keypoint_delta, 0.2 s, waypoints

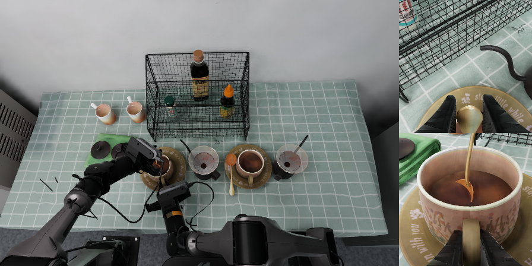R -159 819 205, -33 41 85, 94 2 35, 11. L -176 731 290, 48 64 60, 78 -1 -62, 16. Camera 873, -4 90 43, 100 5 0

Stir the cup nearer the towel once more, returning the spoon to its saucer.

R500500500511500504490500496 L519497489491500509517500489
